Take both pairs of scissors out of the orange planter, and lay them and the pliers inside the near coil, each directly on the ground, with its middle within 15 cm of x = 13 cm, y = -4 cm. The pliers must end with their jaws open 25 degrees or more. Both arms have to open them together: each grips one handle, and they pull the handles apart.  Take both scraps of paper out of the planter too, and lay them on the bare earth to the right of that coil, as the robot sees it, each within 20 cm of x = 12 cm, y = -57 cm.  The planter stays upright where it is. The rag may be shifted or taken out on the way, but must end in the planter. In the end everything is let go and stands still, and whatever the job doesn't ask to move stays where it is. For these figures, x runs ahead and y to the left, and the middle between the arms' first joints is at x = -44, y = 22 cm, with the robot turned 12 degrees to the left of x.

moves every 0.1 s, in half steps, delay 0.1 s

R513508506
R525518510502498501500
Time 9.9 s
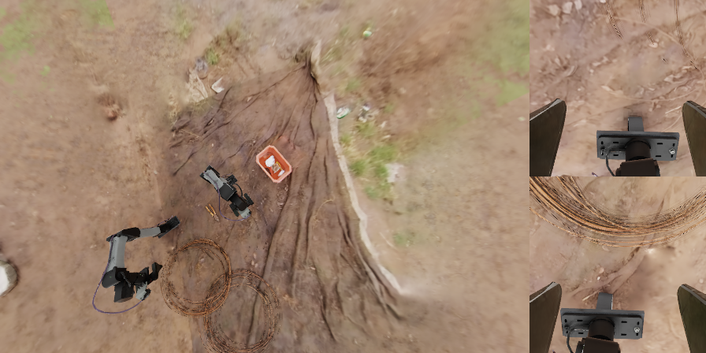C577 R322773150529590466421502438087 L462771256529588462422499438087

R548534520506498502500
R568544527504498501500
R592558533506500502500
R606568537506504502500
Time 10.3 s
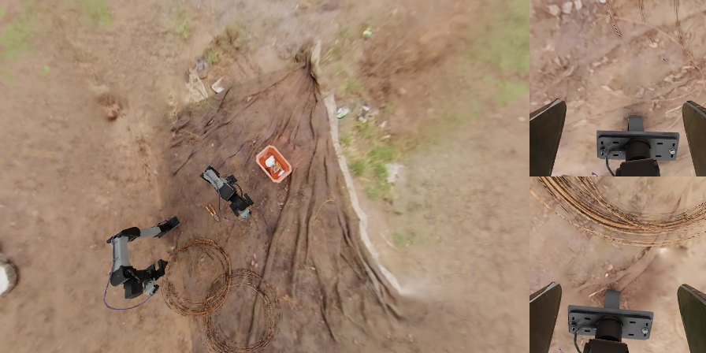C577 R332781155529592474426504433087 L462771256529588462422499438087

R619576544506506502488
R622590550506508502488
R618596561505508504483
R611596569503510503490
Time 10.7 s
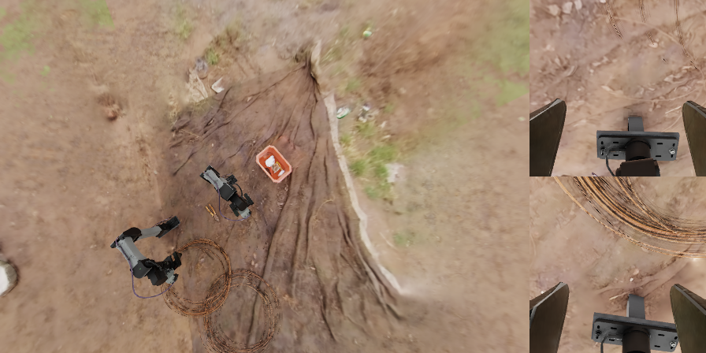C577 R348792165527594480429506430074 L462771256529588462422499438087

R601594582500510503483
R592594593499510502488
R579596602496510502483
R571596609496510502490
